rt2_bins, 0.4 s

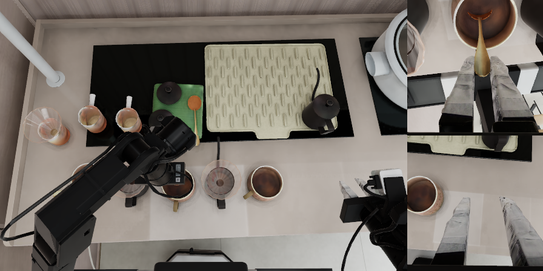R 247 -322 221, 74 7 -67, 10 -100 0, 34. L 265 74 134, -4 -12 -99, 0 -99 12, 17. Camera 154 -1 853, 30 -1 -95, 0 -100 1

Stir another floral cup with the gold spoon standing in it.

0 128 128 128 128 128 128 167 111 120 126 134 100 130 255
